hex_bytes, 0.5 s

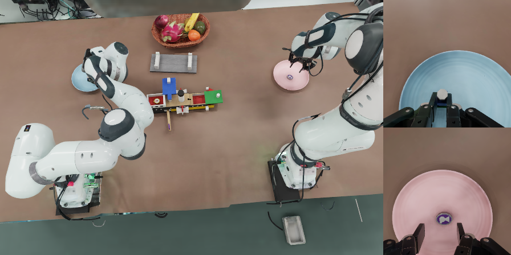R 558 1035 714, 0 100 0, 81 0 -59, 48. L -564 1076 678, -70 72 -1, 0 0 100, 13. Camera 1121, 0 94 34, 100 1 0

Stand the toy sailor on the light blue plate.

8008008008008008006F27B97FC8477FD800805FFF
